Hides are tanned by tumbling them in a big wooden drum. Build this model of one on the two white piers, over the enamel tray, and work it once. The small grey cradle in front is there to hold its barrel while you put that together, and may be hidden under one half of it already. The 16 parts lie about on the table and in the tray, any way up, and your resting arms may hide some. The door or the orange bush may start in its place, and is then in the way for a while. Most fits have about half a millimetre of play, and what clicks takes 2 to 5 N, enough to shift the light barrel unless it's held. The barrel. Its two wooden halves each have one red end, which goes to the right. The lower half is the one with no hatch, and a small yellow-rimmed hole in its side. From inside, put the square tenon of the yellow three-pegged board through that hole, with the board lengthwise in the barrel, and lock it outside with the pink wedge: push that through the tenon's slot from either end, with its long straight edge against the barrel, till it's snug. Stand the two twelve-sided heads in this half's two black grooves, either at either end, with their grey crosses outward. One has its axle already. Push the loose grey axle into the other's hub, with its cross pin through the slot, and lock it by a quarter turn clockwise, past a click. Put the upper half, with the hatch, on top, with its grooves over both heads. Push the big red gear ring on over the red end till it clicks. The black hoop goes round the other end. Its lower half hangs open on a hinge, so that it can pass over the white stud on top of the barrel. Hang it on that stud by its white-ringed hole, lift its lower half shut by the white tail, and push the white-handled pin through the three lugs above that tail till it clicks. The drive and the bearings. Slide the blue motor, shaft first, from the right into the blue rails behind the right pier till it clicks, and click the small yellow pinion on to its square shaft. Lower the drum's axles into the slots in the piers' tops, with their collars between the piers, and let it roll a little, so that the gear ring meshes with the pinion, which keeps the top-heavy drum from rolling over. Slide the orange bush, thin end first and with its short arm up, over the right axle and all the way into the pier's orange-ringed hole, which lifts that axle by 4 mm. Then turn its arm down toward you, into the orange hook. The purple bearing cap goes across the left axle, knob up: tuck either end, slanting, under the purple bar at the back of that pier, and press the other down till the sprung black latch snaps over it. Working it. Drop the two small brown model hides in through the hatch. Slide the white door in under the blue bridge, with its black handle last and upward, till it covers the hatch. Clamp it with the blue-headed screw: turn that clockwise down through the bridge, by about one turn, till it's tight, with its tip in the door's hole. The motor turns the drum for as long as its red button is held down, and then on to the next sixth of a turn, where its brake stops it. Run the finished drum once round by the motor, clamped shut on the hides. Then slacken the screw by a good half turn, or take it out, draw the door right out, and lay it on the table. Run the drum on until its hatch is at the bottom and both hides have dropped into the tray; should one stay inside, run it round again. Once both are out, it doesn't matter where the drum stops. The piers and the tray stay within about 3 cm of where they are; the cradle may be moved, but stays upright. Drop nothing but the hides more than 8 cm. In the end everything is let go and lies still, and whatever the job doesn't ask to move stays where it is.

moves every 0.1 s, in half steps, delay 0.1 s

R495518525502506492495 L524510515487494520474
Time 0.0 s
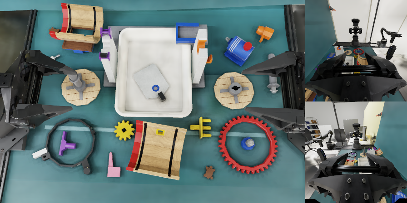C573 R549622294400500504504501600069 L466624296600502497497496400070

R491538550504514484495 L545520530476488539474
R494554577505522475500 L557520545468478549485
R498560586506524473500 L556518556468474549500
R508562589505524471500 L549516564467468548500
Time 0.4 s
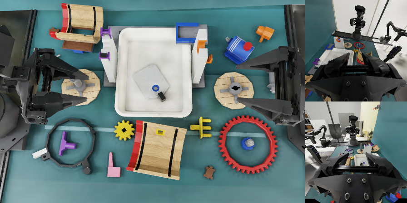C573 R548629302401510511512500599065 L473630300597526502507483402045

R515564593503526470500 L542516564468466546500
R527568600502530467500 L533516568471462544500
R537572603502532467500 L527514572472460542500
R550582600499532465500 L518512574475458541500
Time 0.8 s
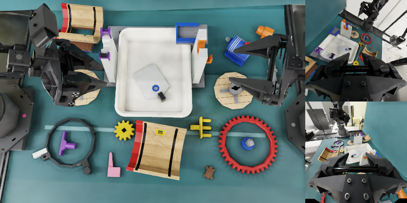C573 R550642318408529527528498596065 L479636309582555512534469411045

R557594595493532467500 L513508576476454539500
R568604583487530465500 L506506576477452538500
R577606572483532468500 L501504576478450536500
R583602560480532471500 L492502576481448535500
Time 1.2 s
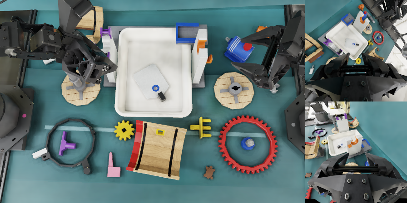C573 R560659334423549541545494589065 L481641321559578520564469430045

R588600548478530474500 L488500576483446534500
R586590534476528478500 L482498574486446533500
R583582523477526480500 L477494574487444532500
R553550511485516490500 L473492570490442531500
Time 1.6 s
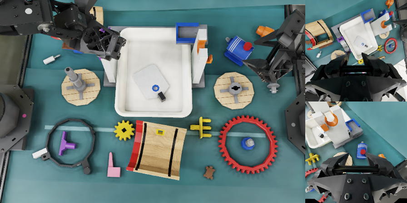C573 R575676342440566545558497581065 L479645332532592524589481458045

R525520505493508496500 L471490569493442530500
R506502501 L472506562495452525500
L475520557497460519500
L484510541500474509500
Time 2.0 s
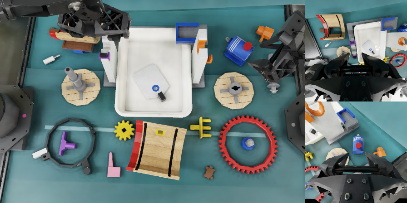C573 R580681343445571544562499578065 L475648341505597524599498488045

L493494526504486502500
L498482517506494497500
L499480513505496496500
L500480512505496496500
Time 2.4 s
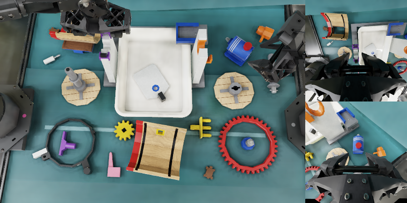C573 R580681343445571544562499578065 L473651344499597523600502494045

L499480511505496496500
L497482510505496496500
L496486507
L497488505
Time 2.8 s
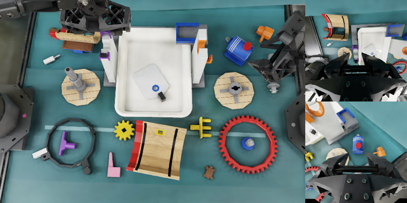C573 R580680343445571545562499578065 L473650345500597524600501496045

L499494502
hold
hold
hold
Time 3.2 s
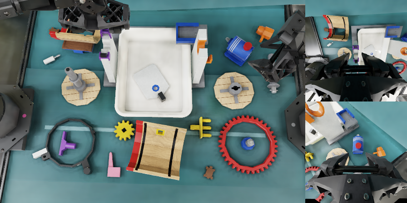C573 R580680343445571545562499578065 L473649345501597525600500496045

hold
R492512510 L499516506
R488522518500502500500 L498530512
R484528521 L495540513499498502500
R482522520498506504500 L491542511
R482510515 L493536505497500505500
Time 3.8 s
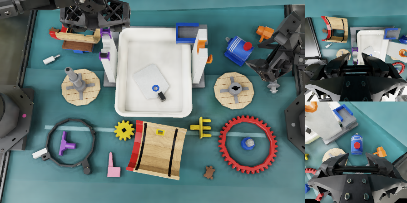C573 R579685346447571545563498577065 L474651347503596526600497497045

R482506513 L492534502497498505500
R482506513 L493534501497500505500
R479506513 L493534501497500505500
R479506513 L493534501497500505500
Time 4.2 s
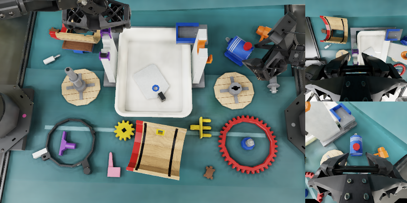C573 R578687347447571546565499576065 L474654349503596526600497498045

R480506512 L493534501497500505500
R480504512 L493532501497500505500
R484500509 L494526499497500505500
R485496506 L493522496497500505500
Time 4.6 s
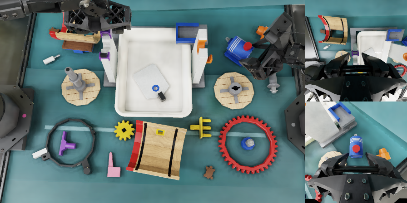C573 R576689348447571546565500576065 L474656349503597526600497498045

R489494503 L493518496497500505500
R487494502 L491518495497500505500
R489494503 L493518496497500505500
R489494503 L495514497
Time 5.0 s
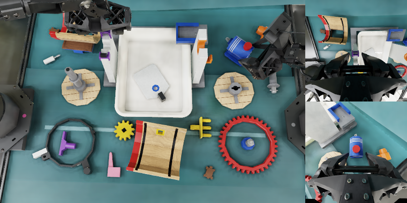C573 R576689349447571546565500576065 L474657349502597525600498498045

R492496502 L496508498
R494496503 L496504498
R497500501500498500469 L498502499499500502470
R499500502500498500469 L500500500500500500470
